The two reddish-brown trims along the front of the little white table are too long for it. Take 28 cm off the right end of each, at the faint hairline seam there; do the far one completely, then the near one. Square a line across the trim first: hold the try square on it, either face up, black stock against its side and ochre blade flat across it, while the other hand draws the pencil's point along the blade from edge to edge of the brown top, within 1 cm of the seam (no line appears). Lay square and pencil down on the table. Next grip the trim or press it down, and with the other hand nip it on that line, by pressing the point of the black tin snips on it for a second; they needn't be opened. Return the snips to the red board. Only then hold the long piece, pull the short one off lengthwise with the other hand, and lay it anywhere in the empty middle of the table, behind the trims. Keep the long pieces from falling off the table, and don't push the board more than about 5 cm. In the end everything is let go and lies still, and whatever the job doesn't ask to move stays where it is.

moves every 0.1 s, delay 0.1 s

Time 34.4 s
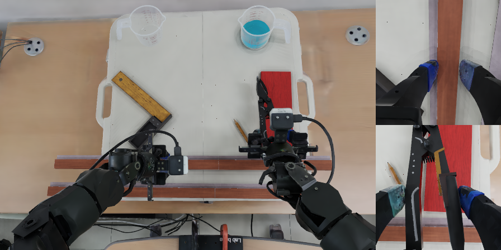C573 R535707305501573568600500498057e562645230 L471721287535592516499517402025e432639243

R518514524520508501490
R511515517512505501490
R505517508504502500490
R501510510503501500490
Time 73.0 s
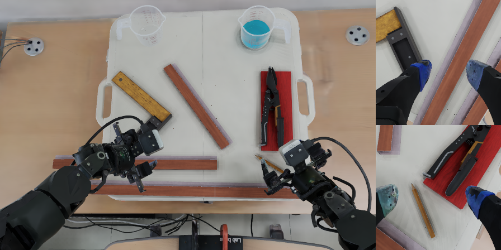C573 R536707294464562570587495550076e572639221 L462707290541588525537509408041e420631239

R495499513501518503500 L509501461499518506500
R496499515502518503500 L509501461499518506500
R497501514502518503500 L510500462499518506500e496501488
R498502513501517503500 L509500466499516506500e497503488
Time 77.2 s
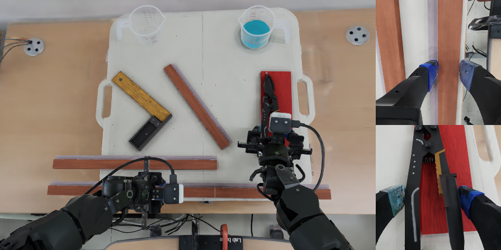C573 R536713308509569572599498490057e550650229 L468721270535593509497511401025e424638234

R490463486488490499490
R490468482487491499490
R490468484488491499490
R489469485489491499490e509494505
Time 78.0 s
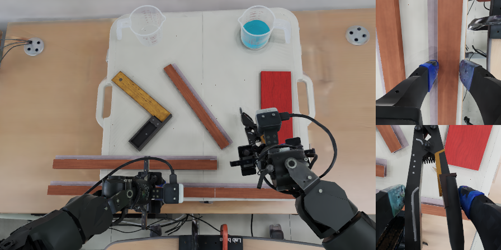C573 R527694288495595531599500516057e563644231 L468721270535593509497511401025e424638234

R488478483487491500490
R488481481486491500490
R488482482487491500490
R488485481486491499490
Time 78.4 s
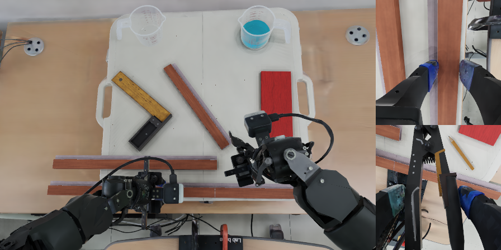C573 R522687278492599507596506527057e565640238 L468721270535593509497511401025e424638234

R493486482486491498490
R499491494494496498490
R499493495495497498490
R497495489491496498490e499484516
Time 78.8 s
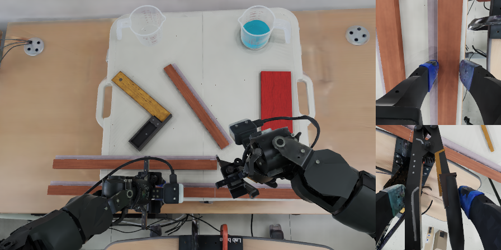C573 R518683271492599489593511536057e567631248 L468721270535593509497511401025e424638234

R495495487490496499490
R496496496496498499490
R496496497497498500490
R495497494495498500490
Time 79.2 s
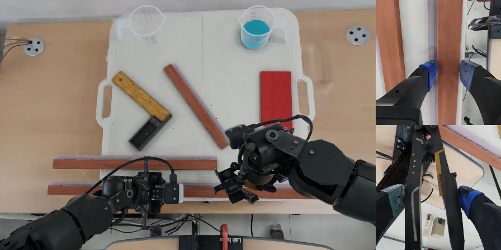C573 R517681266494597478591514539057e567627252 L468721270535593509497511401025e424638234

R495497493495498500490
R496497495496498500490
R496497495496498500490
R496497494495497500490
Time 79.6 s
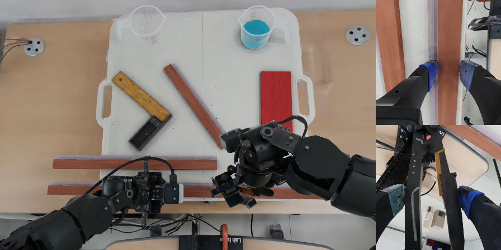C573 R516681263495596471590517541057e566625254 L468721270535593509497511401024e424638234

R496498494496497500490
R497498498
R498499500
R498499501
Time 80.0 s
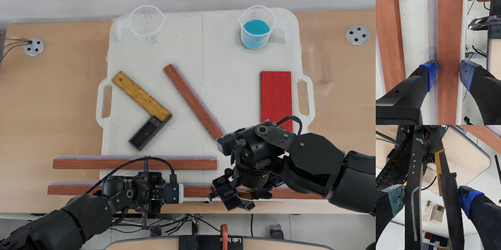C573 R515680261496594467589518543057e565624256 L468721270535593509497511401024e424638234

hold
R498499500
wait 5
R503505500
R506509499
R508511497
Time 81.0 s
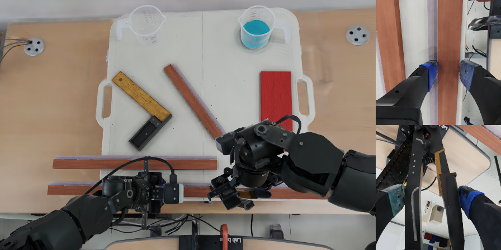C573 R515680262496595468588519543057e564624256 L468721270535593509497511401024e424638234

R507511496
R504510498e499512492
R503507499e499511493
R500505497
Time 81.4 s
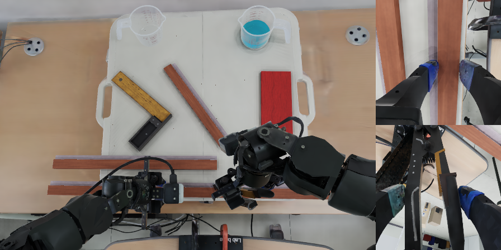C573 R517684262497595468589517543057e565626254 L468721270535593509497511401024e424638234

R499504496
R500504497
R500505498
R500505498
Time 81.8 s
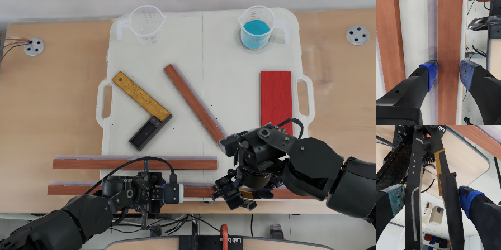C573 R517685262496594467589518543057e565627253 L468721270535593509497511401024e424638234

R500505499
R500504498
R500504498
R500504498
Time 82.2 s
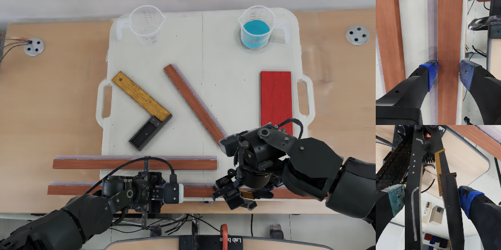C573 R517686262496594467589518542057e564628253 L468721270535593509497511401024e424638234

R500504498
R500504498
R500504498e498506496
R500503498e499506496
R500503498
R500503498
R500503498
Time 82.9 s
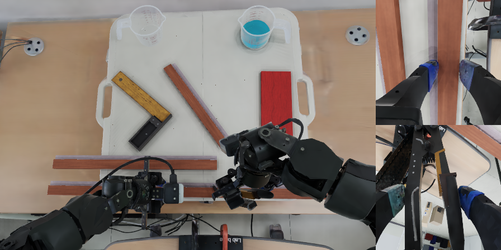C573 R517686262496594467589519542057e564628252 L468721270535593509497511401024e424638234

R500503498
R500503498
R500503498
R500503498
R500503498
R500503498
R500503498
R500495498
R500487498
R503483505507503500490
R506482514515507500490
R511496523519509501490
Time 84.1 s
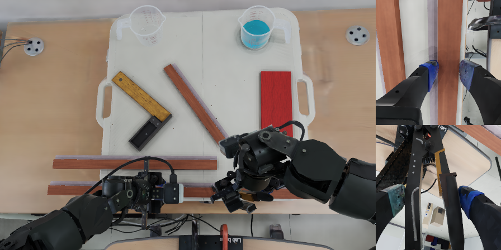C573 R516683262495596472590517541057e566627252 L468721270535593509497511401024e424638234

R512507526519508502490
R515514527519509501490e511511479
R515515523517509501490e509514477
R513516523517509502490
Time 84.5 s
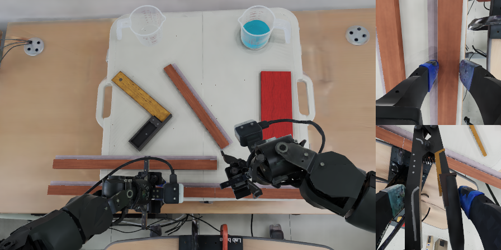C573 R521686273492600501594507533057e571627247 L468721270535593509497511401024e424638234

R514516522517508502490
R515515526518509501490
R517515527517509500490e500515478
R517515527518509500490e497518477
